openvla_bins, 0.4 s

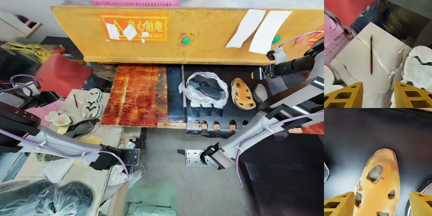R 539 -187 506, -10 -10 99, 98 -19 8, 58. L -678 -68 560, -34 -28 90, 87 -47 18, 30. Camera 704, 0 -40 -92

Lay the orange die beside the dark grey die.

128 128 128 128 128 128 159 128 128 128 128 128 128 81
